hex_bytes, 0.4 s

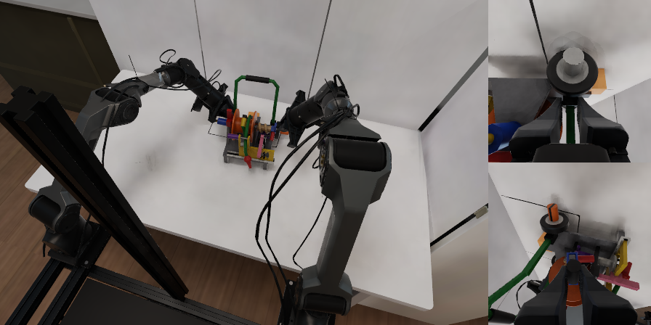R 117 655 590, -38 84 38, -20 33 -92, 15. L -34 724 700, 70 70 -14, 20 0 98, 18. Camera 799, 0 82 57, 100 0 0

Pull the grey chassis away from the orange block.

80378A810800800800FFF800800800800800800FFF
